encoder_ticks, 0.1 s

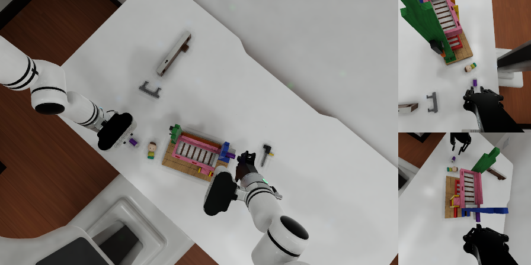R joints 88 86 -28 75 69 4 -189, 411 -84 127, 28 31 -91, 84 37 39, 0. L joints -71 -80 33 -89 55 3 53, 232 209 50, 1 -21 -98, -100 -7 0, 28. Camera 319 -14 843, 9 9 -99, 68 -73 0
3052,3026,1732,2901,2834,2095,-103,0,1238,1133,2425,1033,2676,2080,2648,28

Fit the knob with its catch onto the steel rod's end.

3052,3026,1732,2901,2834,2095,-103,0,1245,1114,2431,1053,2752,2084,2579,28
